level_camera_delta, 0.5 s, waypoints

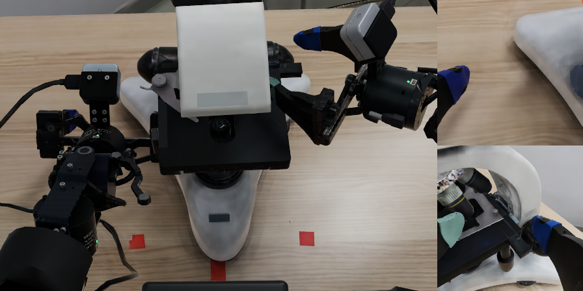R 72 594 472, -86 18 48, 49 2 87, 70. L -136 755 507, 2 60 80, 100 1 -3, 99. Camera 818, 0 85 52, 100 0 0

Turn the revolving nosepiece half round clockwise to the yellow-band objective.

R505497522501501499501 L504513489494502500501
